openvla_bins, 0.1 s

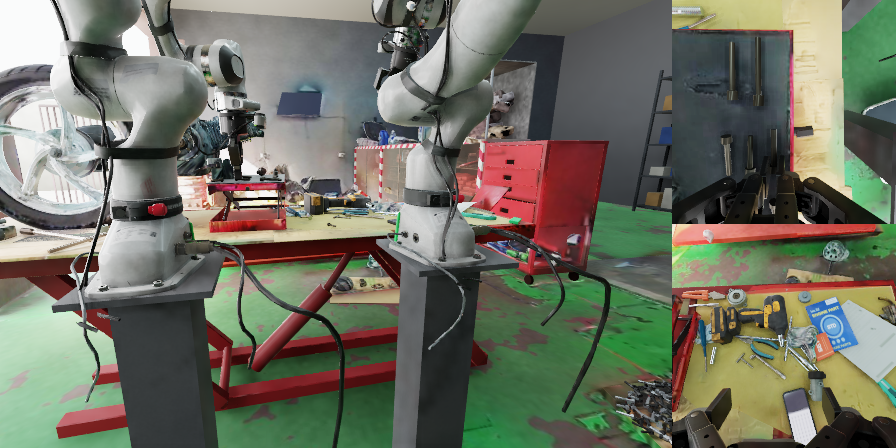R 189 -390 1048, -12 77 63, 98 -3 22, 90. L -291 -146 952, 3 98 20, 16 20 -97, 10. Camera 233, 0 -98 -22

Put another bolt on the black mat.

128 128 128 128 128 128 255 128 128 128 128 129 128 1
